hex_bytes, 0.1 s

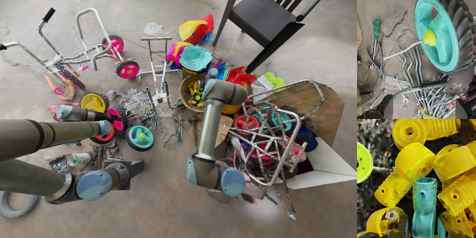R 268 1217 616, -8 100 5, -18 -6 98, 35. L -436 888 199, 43 90 6, -89 43 -13, 70. Camera 1290, 1 97 23, 100 -1 0

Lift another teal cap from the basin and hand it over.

8077FA80F80080080097B800800800800800800338
